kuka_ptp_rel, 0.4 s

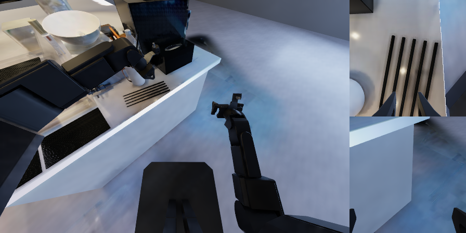R joints 5 5 -2 -106 -6 0 32, 552 -237 15, 94 0 -35, -1 -100 -1, 99. L joints 62 -37 -64 86 62 -9 -69, 654 149 115, 35 -28 -89, -77 -63 -11, 22. Torso joints 100. Base. Camera 217 27 451, 50 0 -87, 0 -100 0

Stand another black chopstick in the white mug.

L: PTP_REL {A1 1.16, A2 4.85, A3 -4.93, A4 -6.62, A5 1.37, A6 -4.48, A7 -6.27}
L: GRIP(23.1)
